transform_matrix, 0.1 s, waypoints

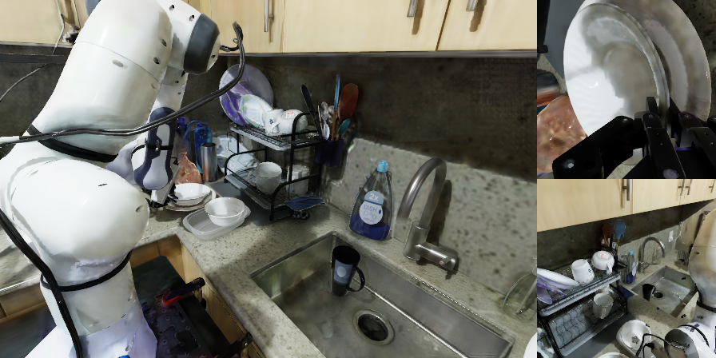R 327 478 217, 62 26 -74, -68 -31 -67, 8. Camera -11 -401 705, 63 66 -41, 74 -68 3
matrix: 0.402 -0.677 0.616 0.327 -0.916 -0.306 0.261 0.478 0.012 -0.669 -0.743 0.217; gripper: 0.008

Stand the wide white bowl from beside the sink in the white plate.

matrix: 0.394 -0.679 0.619 0.328 -0.919 -0.295 0.261 0.476 0.006 -0.672 -0.741 0.213; gripper: 0.022
